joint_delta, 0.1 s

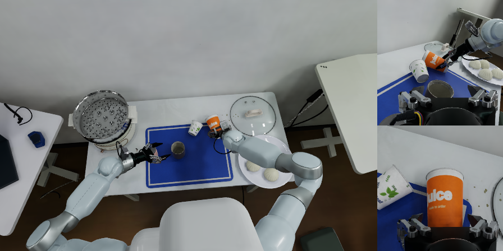R joints 2 45 -70 79 93 -20 25, 617 -216 34, 57 12 -82, 29 -96 6, 89. L joints 38 -35 19 -93 -56 12 35, 474 83 168, 34 -86 -38, -83 -47 31, 89. Camera 66 -16 1313, 42 -2 -91, -9 -100 -1

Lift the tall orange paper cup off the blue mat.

R496507499489498504495497 L485468503508464544509501
